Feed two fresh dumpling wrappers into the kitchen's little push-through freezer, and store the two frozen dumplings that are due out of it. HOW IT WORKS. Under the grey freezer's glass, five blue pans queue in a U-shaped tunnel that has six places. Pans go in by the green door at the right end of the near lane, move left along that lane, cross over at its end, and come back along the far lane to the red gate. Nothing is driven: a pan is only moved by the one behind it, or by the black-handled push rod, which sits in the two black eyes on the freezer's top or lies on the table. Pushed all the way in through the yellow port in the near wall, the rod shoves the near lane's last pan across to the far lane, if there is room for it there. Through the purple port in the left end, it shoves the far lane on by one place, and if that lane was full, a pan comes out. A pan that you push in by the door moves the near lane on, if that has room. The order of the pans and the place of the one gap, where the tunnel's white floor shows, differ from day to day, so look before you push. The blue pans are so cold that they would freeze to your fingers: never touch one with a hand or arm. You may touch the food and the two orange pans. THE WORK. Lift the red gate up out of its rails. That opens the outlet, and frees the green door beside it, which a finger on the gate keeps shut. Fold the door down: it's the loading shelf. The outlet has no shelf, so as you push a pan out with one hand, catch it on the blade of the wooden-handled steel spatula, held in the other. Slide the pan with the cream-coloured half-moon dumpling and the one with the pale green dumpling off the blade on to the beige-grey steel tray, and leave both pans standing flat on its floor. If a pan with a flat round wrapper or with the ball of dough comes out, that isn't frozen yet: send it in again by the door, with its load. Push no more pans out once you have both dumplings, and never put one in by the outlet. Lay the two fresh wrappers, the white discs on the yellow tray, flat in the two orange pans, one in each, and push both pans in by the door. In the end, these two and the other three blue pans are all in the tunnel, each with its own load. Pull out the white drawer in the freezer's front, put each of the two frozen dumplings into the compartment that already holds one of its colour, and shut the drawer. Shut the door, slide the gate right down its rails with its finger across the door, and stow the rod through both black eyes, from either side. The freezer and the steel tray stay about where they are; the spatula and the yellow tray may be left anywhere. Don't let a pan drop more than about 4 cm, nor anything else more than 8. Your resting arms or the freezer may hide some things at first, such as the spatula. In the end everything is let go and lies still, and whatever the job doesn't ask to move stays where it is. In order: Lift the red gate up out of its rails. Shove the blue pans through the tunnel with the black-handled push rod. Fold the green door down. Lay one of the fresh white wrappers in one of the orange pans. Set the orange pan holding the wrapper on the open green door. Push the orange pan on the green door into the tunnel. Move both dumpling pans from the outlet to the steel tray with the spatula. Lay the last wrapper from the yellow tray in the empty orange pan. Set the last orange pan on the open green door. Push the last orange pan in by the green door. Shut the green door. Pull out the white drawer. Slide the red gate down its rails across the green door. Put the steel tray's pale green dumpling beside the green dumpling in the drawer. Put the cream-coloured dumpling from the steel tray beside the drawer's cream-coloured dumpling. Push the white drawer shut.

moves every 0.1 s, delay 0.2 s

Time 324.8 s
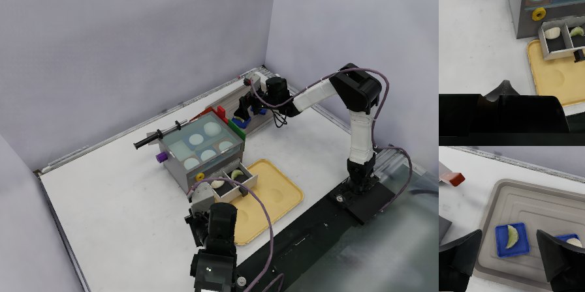C550 R524704477424536554557498582088 L489687341462550578590499544000

R497504507501496503500
R497504506501497503500
R497502504500498503500
R497498502499499502500
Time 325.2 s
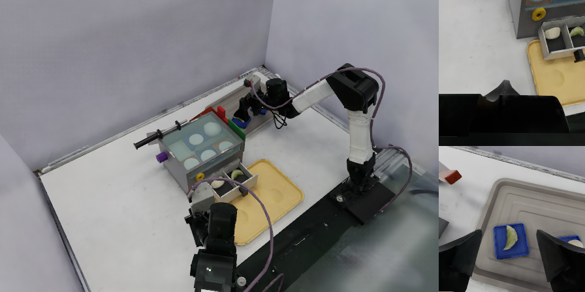C550 R524707478423535553556498583088 L489687341462550578590499544000

R498497502
R498497502
R498497502
R497497501
R497497501
R497497501
R498497501
R498497502
R498497501
R498497502
R498497502
R498497502
R498497502
R498502502500497502500
R498507503501495502500
R498515502501495502500
